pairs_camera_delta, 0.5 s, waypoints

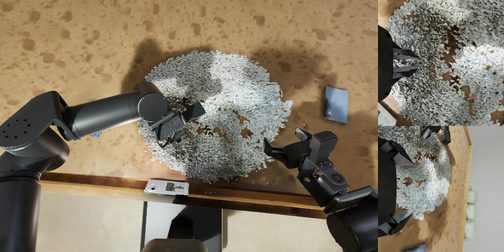R 295 22 607, -23 -64 73, 96 -26 8, 107. L -58 33 740, 2 18 98, 55 82 -16, 18. Camera 762, 1 -19 -98

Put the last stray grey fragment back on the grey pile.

R: position x=+0 y=+0 z=+0 | L: position x=-110 y=+55 z=-14 rotation rx=-1.2 ry=-3.1 rz=-8.0 grip=+13
